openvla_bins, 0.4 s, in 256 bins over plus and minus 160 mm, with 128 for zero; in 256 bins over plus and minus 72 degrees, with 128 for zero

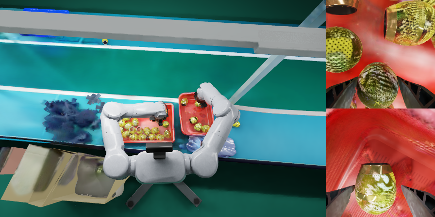R 291 -41 1358, 2 34 94, 52 80 -30, 66. L -36 88 1311, -3 32 95, -98 18 -9, 54. Camera 1310, -1 -34 -94

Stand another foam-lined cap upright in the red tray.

128 128 128 128 128 128 78 129 128 128 128 128 128 198
